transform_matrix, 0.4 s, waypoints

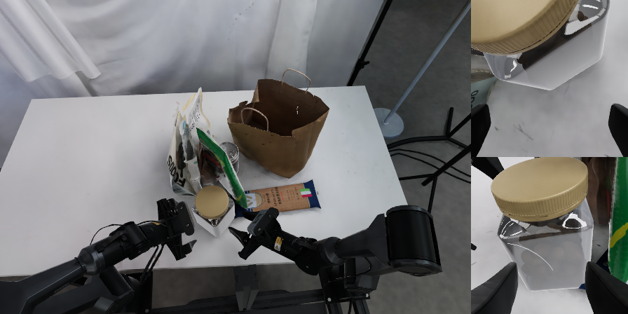R 150 -20 116, 55 72 -42, 75 -65 -14, 54. L 160 136 102, 40 -38 -84, -91 -31 -29, 100. Camera -100 -9 905, 51 -1 -86, -6 -100 -2
right matrix: 0.374 0.749 0.546 0.150 0.244 -0.648 0.722 -0.020 0.895 -0.137 -0.425 0.116; gripper: 0.054
left matrix: 0.148 -0.906 0.396 0.160 -0.874 -0.307 -0.376 0.136 0.462 -0.290 -0.838 0.102; gripper: 0.100

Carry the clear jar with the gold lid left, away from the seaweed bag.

right matrix: 0.494 0.731 0.471 0.162 0.214 -0.627 0.749 -0.003 0.843 -0.270 -0.466 0.097; gripper: 0.053
left matrix: 0.099 -0.939 0.331 0.173 -0.887 -0.234 -0.398 0.107 0.451 -0.254 -0.855 0.074
